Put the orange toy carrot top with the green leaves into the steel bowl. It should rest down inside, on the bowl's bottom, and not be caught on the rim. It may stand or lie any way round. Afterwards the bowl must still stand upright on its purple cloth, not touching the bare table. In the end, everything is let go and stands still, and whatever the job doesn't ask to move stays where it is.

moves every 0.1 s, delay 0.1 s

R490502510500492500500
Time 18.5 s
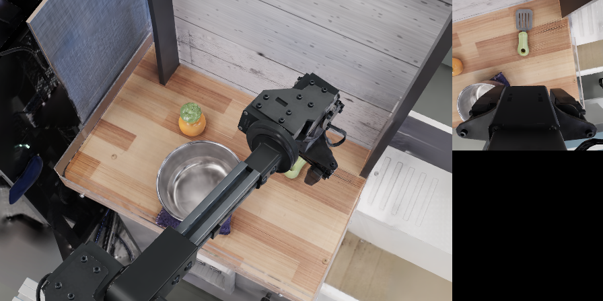C566 R521662320498600505426495567051

R479506518498486499500
R464511533498478499500
R452515544498473499500
R448523546497471499500
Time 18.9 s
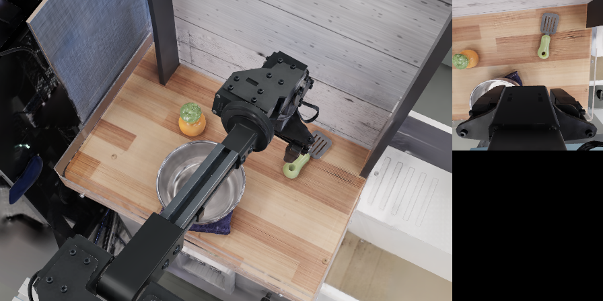C566 R509663331497600505412495547051

R449526547497469499500
R456529539497470499500
R463531532497472498500
R478529519498477498500
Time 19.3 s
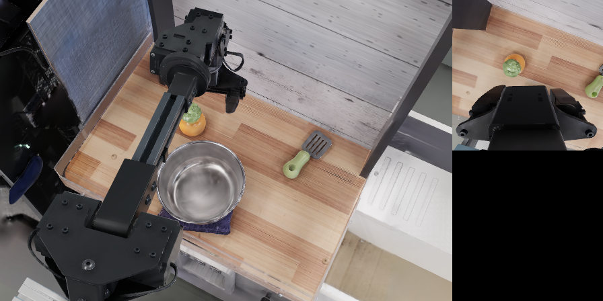C566 R492672348498600502400497507051

R487526510498480499500
R495516503498490499500
R499508500
R501504500
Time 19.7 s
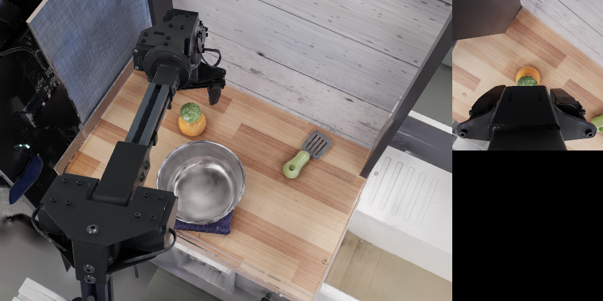C566 R489678350498600501401498490051

R501503500
R500503499
R500503499
R500503500
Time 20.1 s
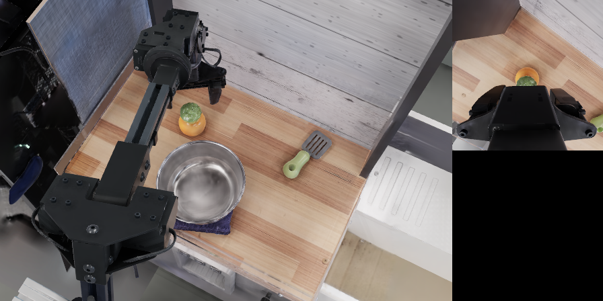C566 R489678350498600501401499489051

R500503500
R499502499
hold
hold
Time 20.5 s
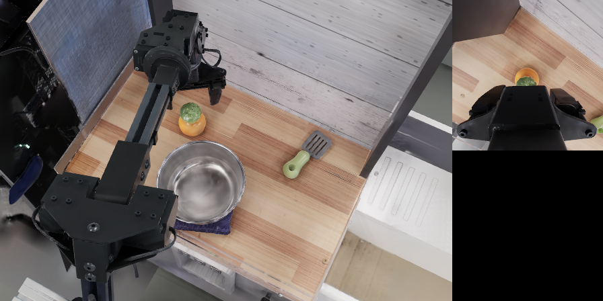C566 R489679351499600501401499489051

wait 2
R499509498
R499518496
R499522495
R499523496
R499519498
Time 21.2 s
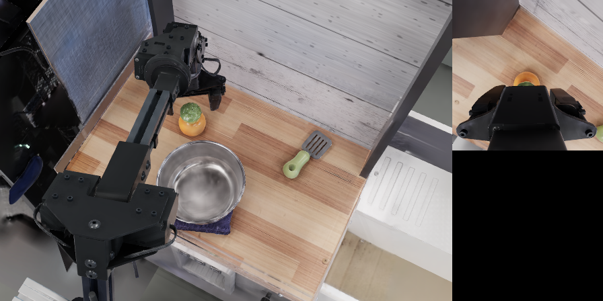C566 R489685351499600503401500489051

R499515498
R500508499499500500460
R500504498499500500460
R500502499499500500463
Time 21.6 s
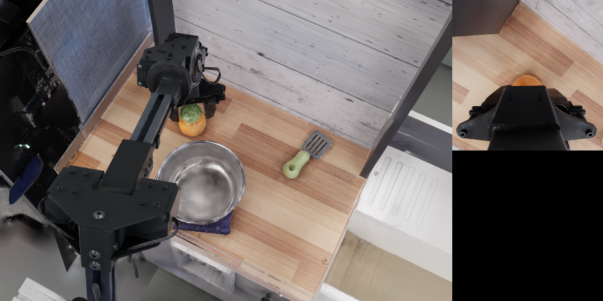C566 R489688350499600503401499489030

R500502499499500500470
R499501499500500500470
R499501499500500500470
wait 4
R500488499
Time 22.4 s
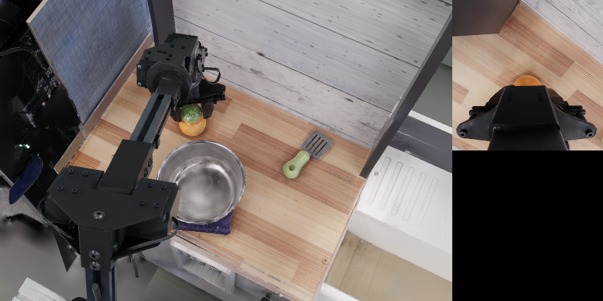C566 R489688350499600503401500489030

R500475499
R500458500
R501446501
R503446490
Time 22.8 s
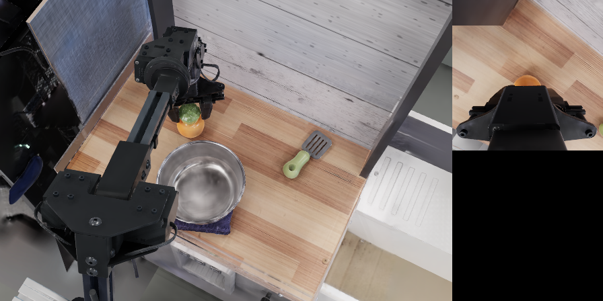C566 R488679349499600499401499489030

R505455476
R507472461
R508488452
R510495452
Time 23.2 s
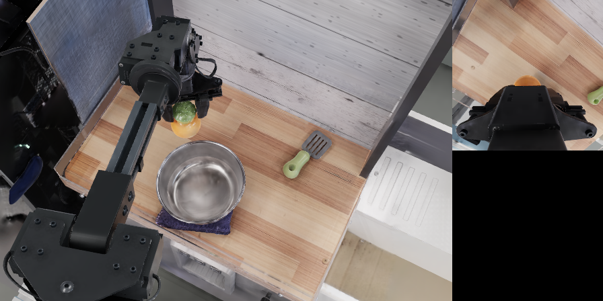C566 R489669335499600499401499486030

R510495457
R508497469
R506499479
R504498490
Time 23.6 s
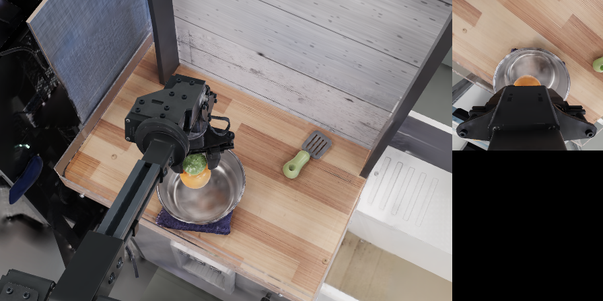C566 R491670321499600499401499487030

R503496497
R503495501
R503496500
R503496500
R502496500
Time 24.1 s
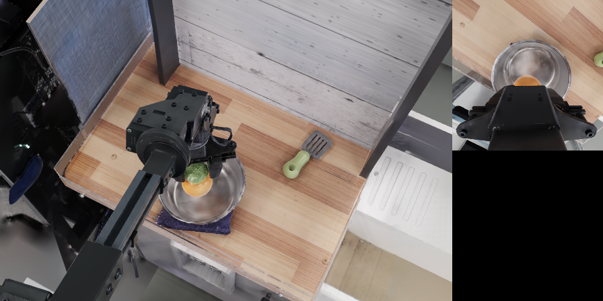C566 R492670320499600500401499488030

R502496501
R501498501
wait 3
R500511500
R500524500
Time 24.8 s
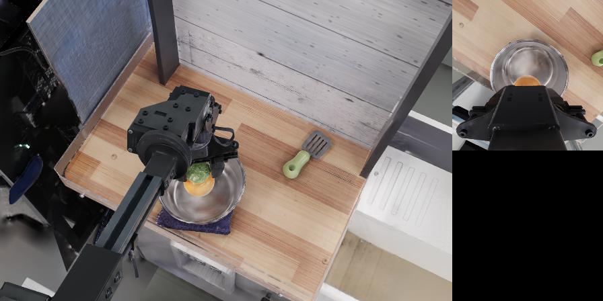C566 R493670321500600503401500488030

R499529498
R499529498
R499526498497500501490
R499523498
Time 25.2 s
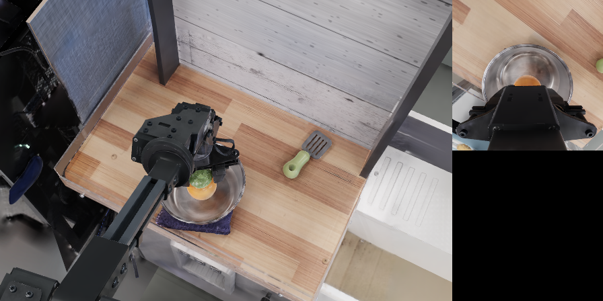C566 R493679321500600504401500488030

R498518498
R498513498
R499508499
R499505499
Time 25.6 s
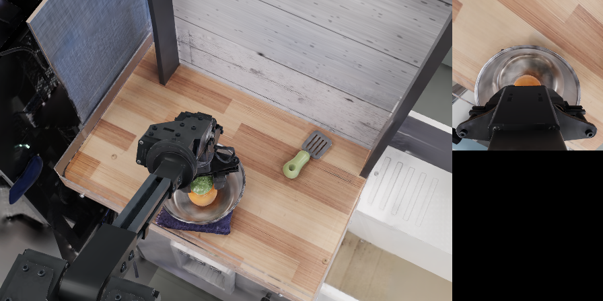C566 R493683321500600503401500488030

R499504499
R499504499
R499504499
R499504499
R499503499
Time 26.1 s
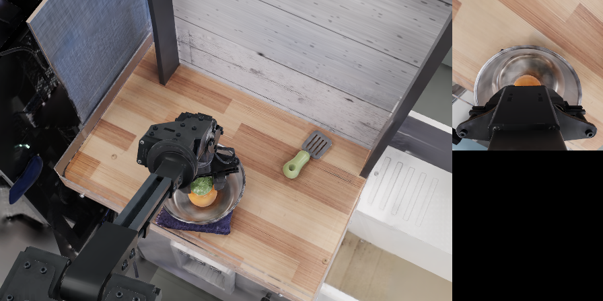C566 R493683321500600503401500488030

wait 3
R500501499500500500521
R500501499500501500521
R500501499499500500517
hold
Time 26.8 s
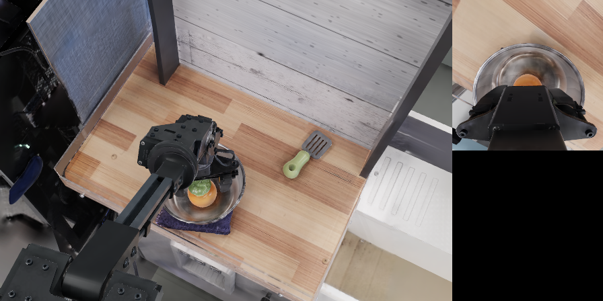C566 R493685321499600502401500488049

R500498501
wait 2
R500489500
R500479500
R500467498
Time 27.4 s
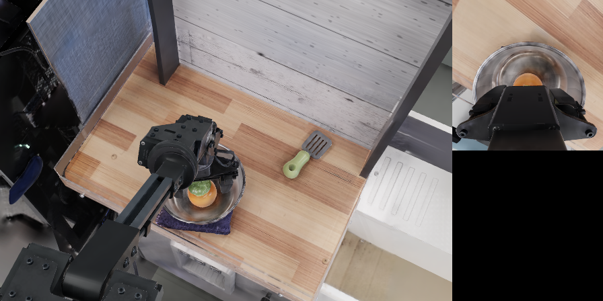C566 R492683320499600499401499488049

R500456499
R498462496
R496472493
R497485495
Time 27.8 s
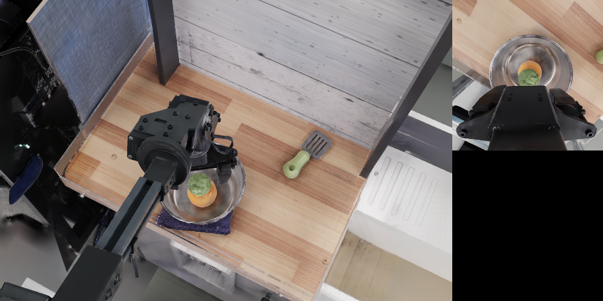C566 R492670318499600500401499488049

R499493499
R500497499
R500498499
R499498499
R499498499
hold
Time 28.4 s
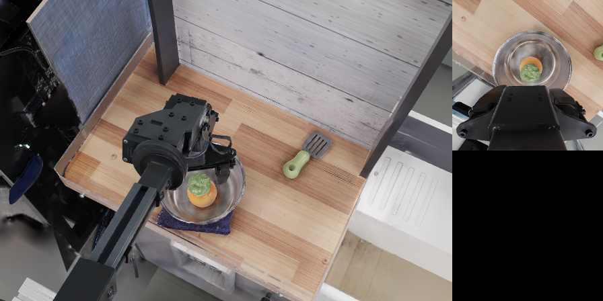C566 R492669318499600500401499488049

hold
hold
hold
hold
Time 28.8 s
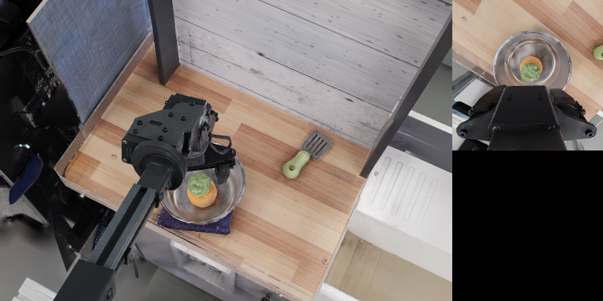C566 R491668318499600501401499488049

hold
hold
hold
hold
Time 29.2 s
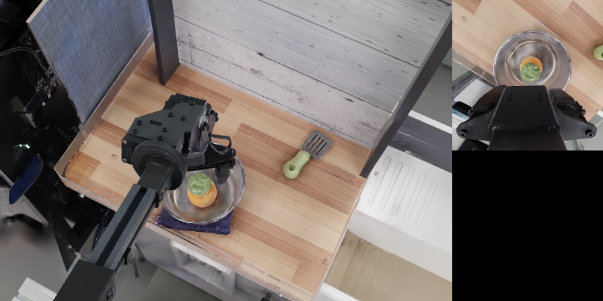C566 R491668318499600501401499488049

hold
hold
hold
hold
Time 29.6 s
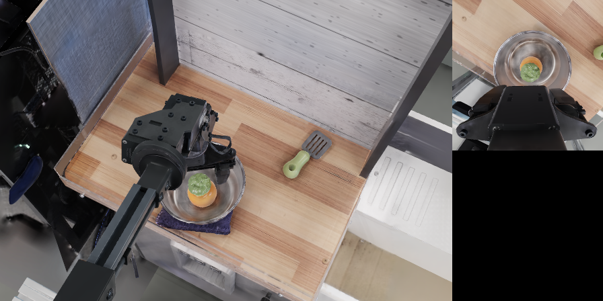C566 R491668318499600501401499488049

hold
hold
hold
hold
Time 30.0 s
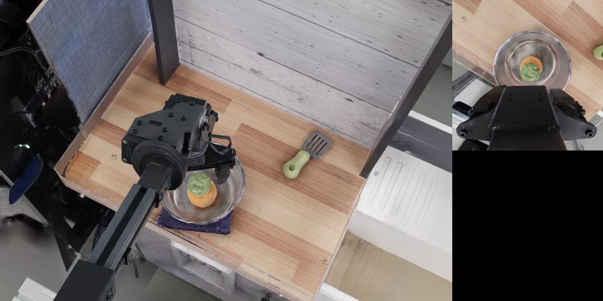C566 R491668318499600501401499488049

done
